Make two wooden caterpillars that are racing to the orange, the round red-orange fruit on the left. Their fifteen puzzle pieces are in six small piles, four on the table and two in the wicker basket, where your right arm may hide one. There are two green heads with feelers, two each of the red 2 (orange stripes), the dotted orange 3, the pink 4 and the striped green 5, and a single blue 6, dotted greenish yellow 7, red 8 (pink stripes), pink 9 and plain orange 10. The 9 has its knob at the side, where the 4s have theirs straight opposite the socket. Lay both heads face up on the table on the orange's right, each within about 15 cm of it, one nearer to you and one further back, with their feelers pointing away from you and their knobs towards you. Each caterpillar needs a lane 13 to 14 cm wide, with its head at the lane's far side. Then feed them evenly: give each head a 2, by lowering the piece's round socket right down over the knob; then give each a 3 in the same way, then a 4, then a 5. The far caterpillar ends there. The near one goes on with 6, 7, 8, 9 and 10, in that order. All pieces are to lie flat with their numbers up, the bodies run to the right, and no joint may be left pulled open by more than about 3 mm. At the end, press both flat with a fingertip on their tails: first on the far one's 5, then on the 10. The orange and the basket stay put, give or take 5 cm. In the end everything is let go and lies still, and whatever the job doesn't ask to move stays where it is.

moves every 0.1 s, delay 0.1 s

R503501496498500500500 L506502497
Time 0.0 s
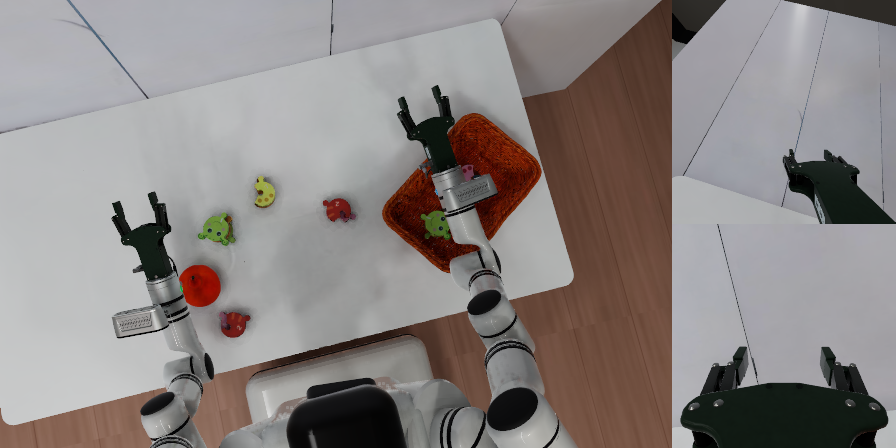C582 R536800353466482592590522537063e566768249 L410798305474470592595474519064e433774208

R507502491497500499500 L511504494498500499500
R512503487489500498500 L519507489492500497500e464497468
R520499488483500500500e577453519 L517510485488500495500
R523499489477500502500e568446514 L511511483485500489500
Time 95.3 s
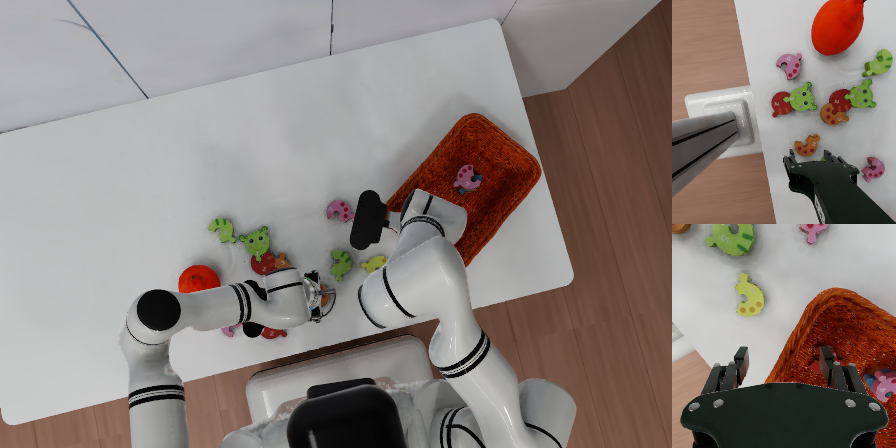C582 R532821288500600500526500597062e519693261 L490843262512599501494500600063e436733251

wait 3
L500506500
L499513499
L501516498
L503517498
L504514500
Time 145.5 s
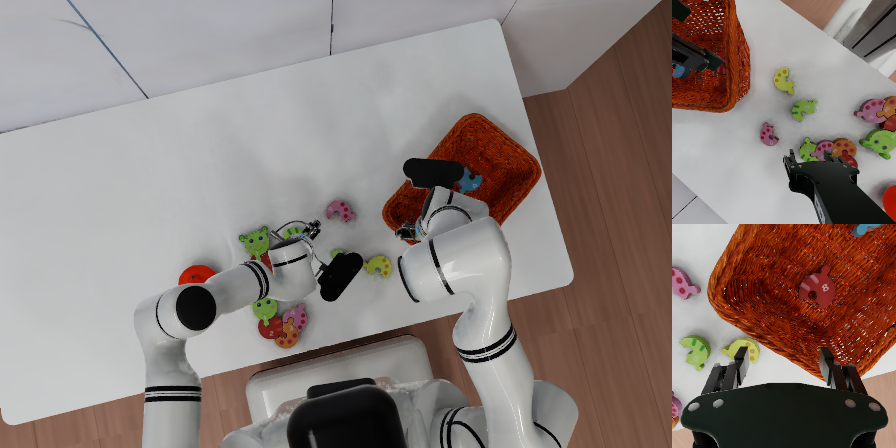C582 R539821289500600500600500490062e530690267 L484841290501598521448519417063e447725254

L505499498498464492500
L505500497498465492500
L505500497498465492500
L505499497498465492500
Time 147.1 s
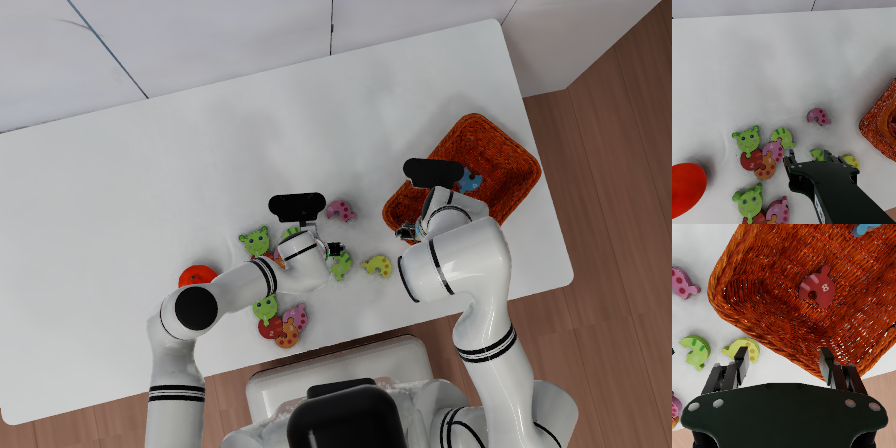C582 R539821289500600500600500490062e530690267 L492840286507599513598491517063e448728253

L506500497496465495500
L506500497496465495500
L505499498496464495500
L505499497496464495500
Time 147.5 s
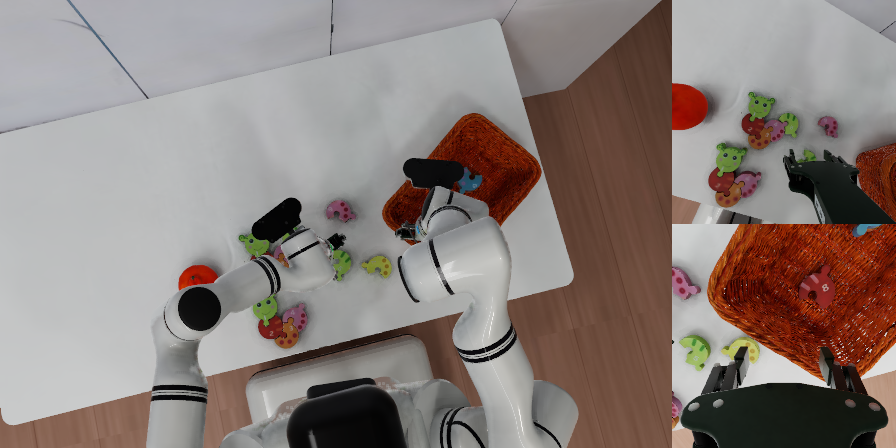C582 R539821289500600500600500490062e530690267 L494840284508599511572487568063e449729253

L506500497496465496500
L506500498496465496500
L507500497495465496500
L506500497495465496500
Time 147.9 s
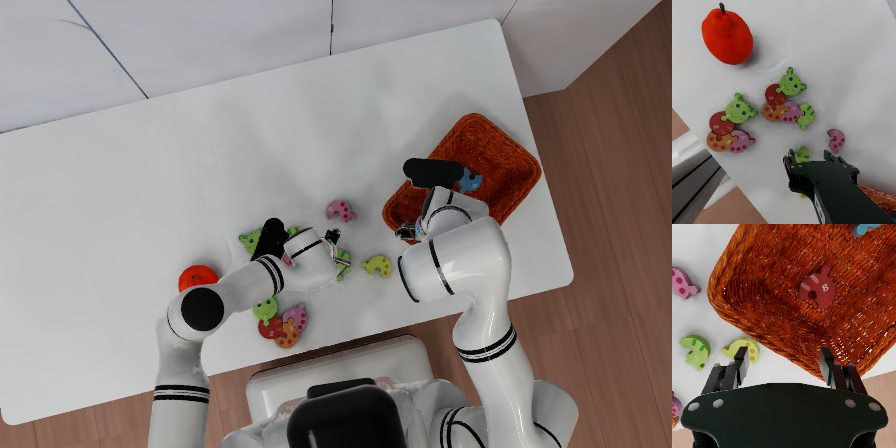C582 R539821289500600500600500490062e530690267 L497840283509599508524490596063e451730253

L507501497495464496500
L508501497495464496500
L509502496496468497500
L509503496496473498500
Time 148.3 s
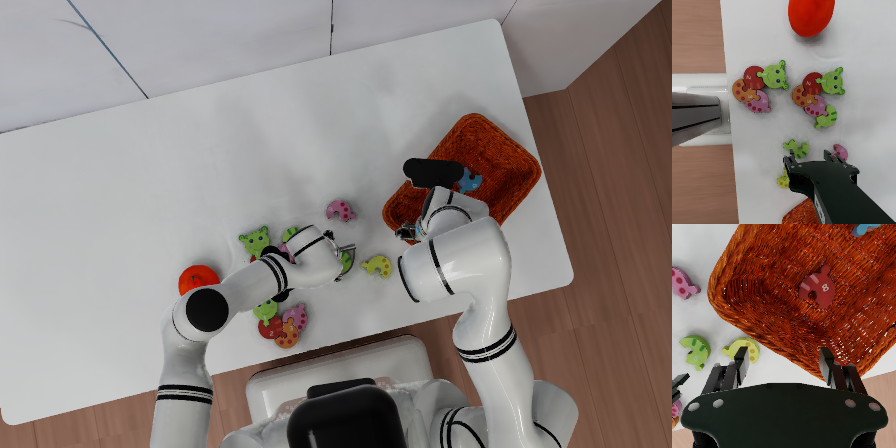C582 R539821289500600500600500490062e530690267 L500841282510599506470497595063e452731252

L508505497498483499500
L507507497499492499500
L504505499
hold
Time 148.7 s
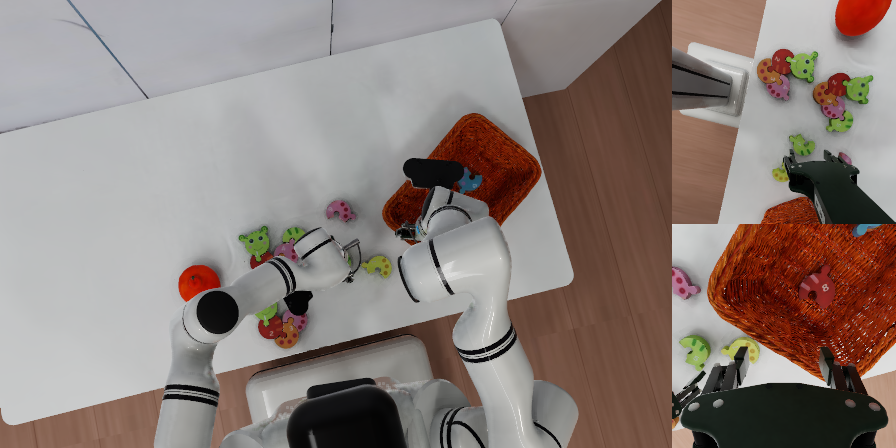C582 R539821289500600500600500490062e530690267 L502843280511599505454500589063e455732252

hold
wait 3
L499506498
L499512496
L500516497
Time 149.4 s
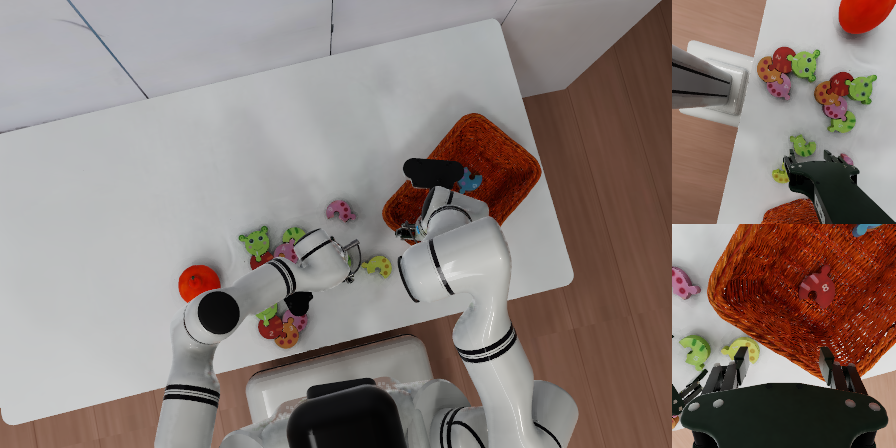C582 R539821289500600500600500490062e530690267 L502845280511599506454500589063e455734251

L501517498
L501514499
L501510501
L502505501500500500494
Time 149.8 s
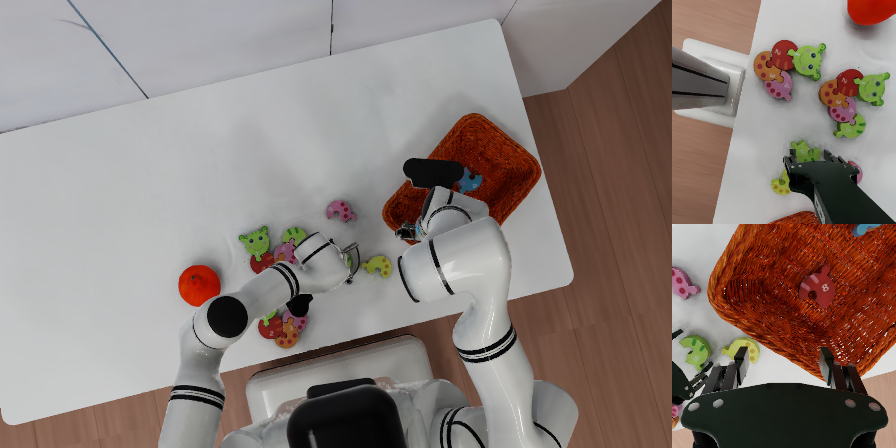C582 R539821289500600500600500490062e530690267 L501851281511599506454500589063e457738249

L502502499500500500494
L501500499500500500477
L501500500500500500480
L500500501500500500489
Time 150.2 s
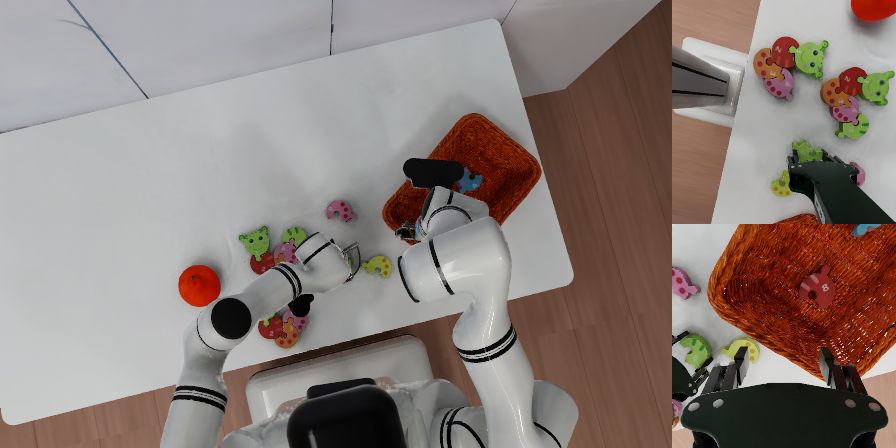C582 R539821289500600500600500490062e530690267 L502852280511599506454500589050e458739249

L500500501500500500489
L500500500500500500489
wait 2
L500493500
L500486500
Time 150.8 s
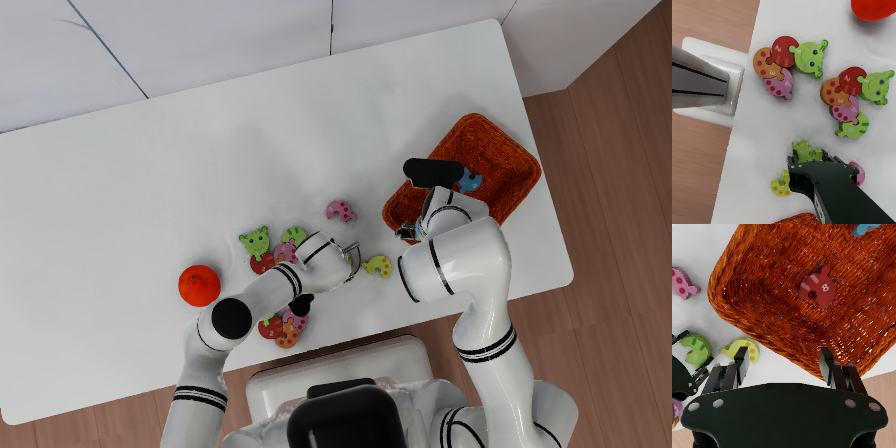C582 R539821289500600500600500490062e530690267 L503851279511599505454501589050e457737249

L492482497500494501490
L486481491500487501490
L482486488501478501490
L480490489502471501490
